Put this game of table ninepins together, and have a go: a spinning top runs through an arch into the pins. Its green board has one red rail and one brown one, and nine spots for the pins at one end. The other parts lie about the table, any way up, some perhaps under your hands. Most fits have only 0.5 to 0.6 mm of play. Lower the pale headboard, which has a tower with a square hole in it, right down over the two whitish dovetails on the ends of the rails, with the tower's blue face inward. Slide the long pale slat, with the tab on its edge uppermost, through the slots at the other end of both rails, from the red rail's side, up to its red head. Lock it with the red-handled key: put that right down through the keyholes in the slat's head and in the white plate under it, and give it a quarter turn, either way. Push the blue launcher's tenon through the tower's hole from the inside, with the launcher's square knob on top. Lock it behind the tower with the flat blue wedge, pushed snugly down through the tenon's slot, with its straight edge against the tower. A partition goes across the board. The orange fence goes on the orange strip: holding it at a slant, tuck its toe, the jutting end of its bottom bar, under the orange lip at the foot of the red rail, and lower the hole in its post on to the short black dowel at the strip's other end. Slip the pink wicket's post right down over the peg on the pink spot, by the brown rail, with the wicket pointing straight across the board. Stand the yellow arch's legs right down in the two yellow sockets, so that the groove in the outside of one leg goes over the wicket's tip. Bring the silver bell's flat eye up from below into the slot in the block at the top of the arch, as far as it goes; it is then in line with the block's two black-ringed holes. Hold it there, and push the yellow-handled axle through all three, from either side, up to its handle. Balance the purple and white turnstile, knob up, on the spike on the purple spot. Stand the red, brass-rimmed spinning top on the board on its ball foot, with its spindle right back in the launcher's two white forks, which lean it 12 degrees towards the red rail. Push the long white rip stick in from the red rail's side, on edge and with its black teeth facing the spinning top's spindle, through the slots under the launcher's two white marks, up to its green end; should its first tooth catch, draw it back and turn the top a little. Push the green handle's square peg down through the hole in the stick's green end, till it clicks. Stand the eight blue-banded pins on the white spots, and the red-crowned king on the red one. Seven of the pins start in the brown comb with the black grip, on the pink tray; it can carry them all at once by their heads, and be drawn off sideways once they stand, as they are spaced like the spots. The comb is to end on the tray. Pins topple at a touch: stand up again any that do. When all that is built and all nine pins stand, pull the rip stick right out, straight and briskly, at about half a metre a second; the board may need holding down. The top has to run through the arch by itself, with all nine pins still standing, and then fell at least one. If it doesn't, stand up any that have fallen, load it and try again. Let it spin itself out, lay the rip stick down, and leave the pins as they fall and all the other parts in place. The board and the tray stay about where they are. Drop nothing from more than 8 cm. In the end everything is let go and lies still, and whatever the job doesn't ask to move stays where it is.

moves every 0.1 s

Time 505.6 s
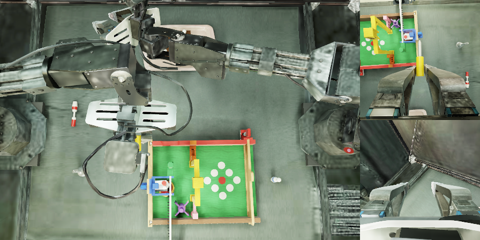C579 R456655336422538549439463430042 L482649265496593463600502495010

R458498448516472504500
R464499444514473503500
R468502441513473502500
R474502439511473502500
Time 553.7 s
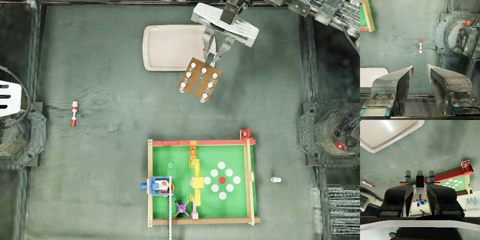C579 R521671320479587456409499541014 L426634279500600500600500500020

R500495492501483501490
R500496491500483501490
R500496492500483501490
R500496491501482500490
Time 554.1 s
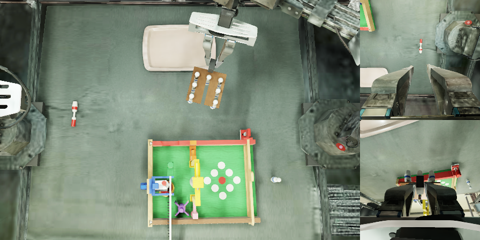C579 R523671316489587453402499520014 L426634279500600500600500500020

R500496491501482500490
R500496491500482501490
R499496492500482501490
R500496492500483501490
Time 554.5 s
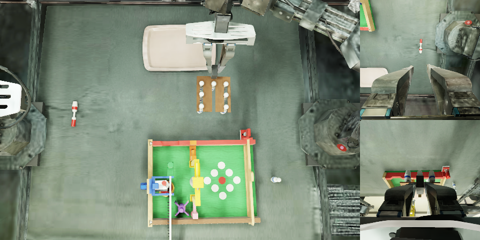C579 R524670312500587452400499498014 L426634279500600500600500500020

R500497492501483501490
R500496492501482501490
R499496492500482501490
R500496491500482501490
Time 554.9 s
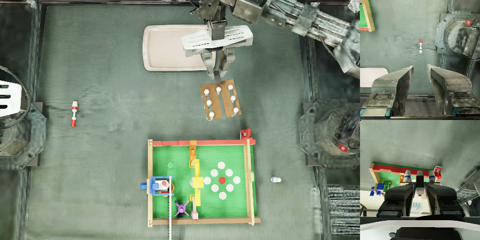C579 R525669308511588453403499476014 L426634279500600500600500500020

R500497491500483501490
R500497492501483501490
R499497492501483501490
R500497492500482501490
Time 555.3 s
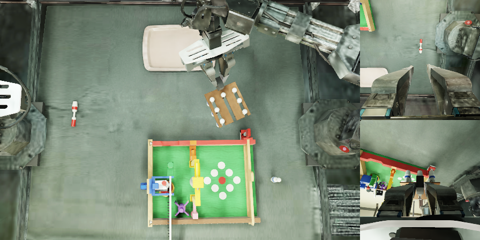C579 R527669304521588457410500456014 L426634279500600500600500500020

R500497492500482500490
R500497492500482500490
R499497491500483501490
R499497492500483501490
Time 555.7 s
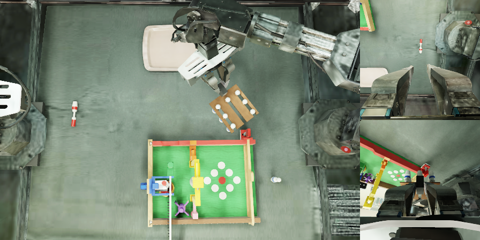C579 R528668300530588462422500437014 L426634279500600500600500500020

R500497492501482501490
R500498492501482501490
R499498491500482501490
R500494491500483502490
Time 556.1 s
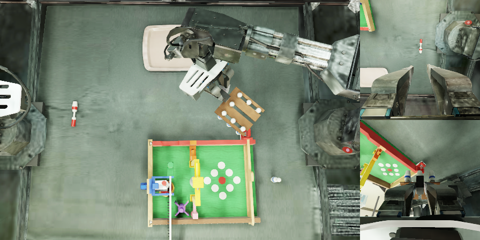C579 R529668296538588470438500422014 L426634279500600500600500500020

R501490492501483503490
R503493491501483501490
R505495490501482500490
R504496490500482500490
